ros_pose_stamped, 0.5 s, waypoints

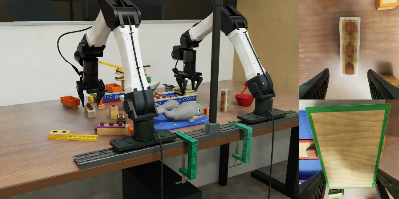R 398 -194 59, -2 0 -100, 5 -100 0, 63. L 405 285 61, 28 -4 -96, -14 -99 0, 55. Camera -784 651 379, 86 -46 -24, -47 -88 0
right_pose: {position: {x: 0.3978, y: -0.1943, z: 0.0589}, orientation: {x: -1.000, y: -0.023, z: 0.009, w: 0.001}}
right_gripper: {position: 0.0634}
left_pose: {position: {x: 0.4052, y: 0.2852, z: 0.0605}, orientation: {x: 0.987, y: -0.068, z: 0.142, w: 0.009}}
left_gripper: {position: 0.0552}

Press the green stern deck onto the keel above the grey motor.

right_pose: {position: {x: 0.3957, y: -0.1942, z: 0.0518}, orientation: {x: -1.000, y: -0.021, z: 0.011, w: 0.002}}
right_gripper: {position: 0.0512}
left_pose: {position: {x: 0.4044, y: 0.2850, z: 0.0362}, orientation: {x: 0.989, y: -0.065, z: 0.130, w: 0.006}}
left_gripper: {position: 0.0555}
